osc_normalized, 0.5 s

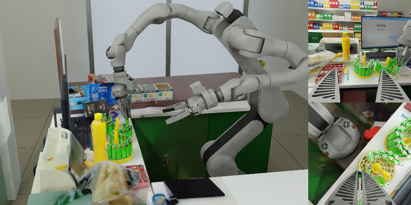R 511 -4 115, -12 9 -99, 72 69 -3, 9. L 340 249 210, 93 -2 -36, -2 -100 1, 118. Camera 567 1780 839, -10 -93 -34, -99 11 0

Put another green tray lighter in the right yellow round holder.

[0.012, 0.007, -0.007, 0.000, 0.000, 0.000, 1.00, 0.000, 0.000, 0.000, 0.000, 0.000, 0.000, -0.97]
